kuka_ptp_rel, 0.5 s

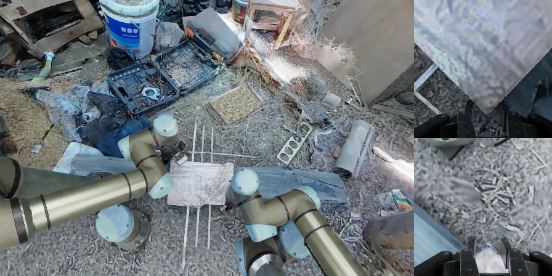R joints 114 -131 150 -111 -88 -19, 118 -96 95, 0 4 -100, -69 72 3, 35. L joints 36 -111 140 -117 -88 -100, 281 166 108, 0 6 -100, -73 68 4, 36. Camera -93 -7 1045, 47 3 -88, 8 -100 1

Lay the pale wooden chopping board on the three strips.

R: PTP_REL {A1 -0.42, A2 -0.61, A3 0.21, A4 -0.06, A5 0.32, A6 -0.46}
R: GRIP(53.9)
L: PTP_REL {A1 0.21, A2 0.62, A3 -0.52, A4 0.48, A5 -0.16, A6 0.77}
L: GRIP(54.5)
